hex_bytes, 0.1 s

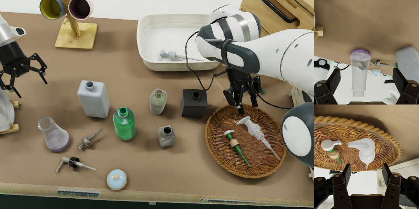R 344 769 455, 36 68 -64, 87 0 50, 59. L -381 736 487, 43 72 -54, 78 1 63, 88. Camera 851, 3 86 52, 100 -4 0

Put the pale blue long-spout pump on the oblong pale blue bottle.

80480189680080080054C77E7A485D7D77FC7D2000
